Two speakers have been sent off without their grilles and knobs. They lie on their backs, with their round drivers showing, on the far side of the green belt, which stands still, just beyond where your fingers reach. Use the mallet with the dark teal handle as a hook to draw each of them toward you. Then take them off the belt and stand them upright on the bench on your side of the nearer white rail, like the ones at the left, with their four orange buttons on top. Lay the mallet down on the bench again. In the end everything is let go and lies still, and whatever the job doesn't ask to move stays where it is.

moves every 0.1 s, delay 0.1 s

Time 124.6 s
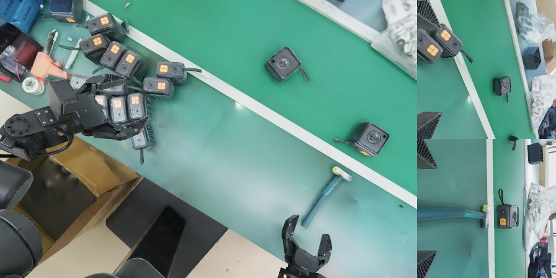C589 R587674193550545574583500444108e567583098 L459633282570559541552498414108e377594182

R520484531500499501500
R520490530499500501500
R522494531
R521497534500499500500
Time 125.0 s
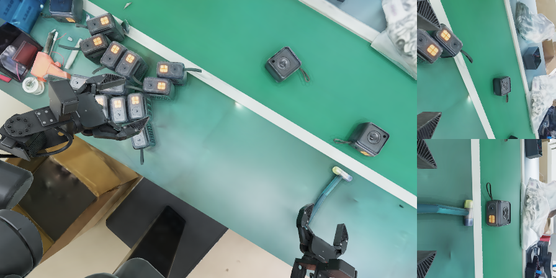C589 R597671206549548573583500444108e570582101 L459633282570559541552498414108e377594182

R522498532499499500500
R523497532499500500500e501511512
R522497533e500512513
R522498531500501501500
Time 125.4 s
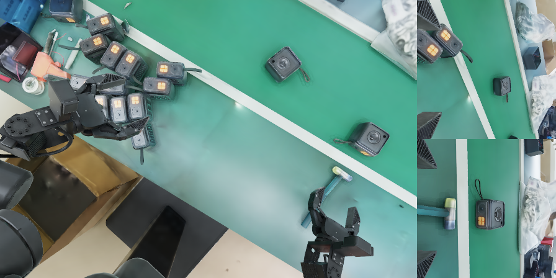C589 R605671217549549572583499444108e572585107 L459633282570559541552498414108e377594182

R521500530499500502500
R522497532
R523497532500500500500
R522498532499500501500
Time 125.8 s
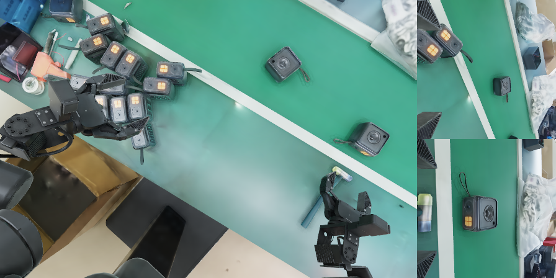C589 R614672229548552571583500444108e573589114 L459633282570559541552498414108e377594182

R521497530
R514496521e498509514
R510498516499501500500e498508511
R509501514
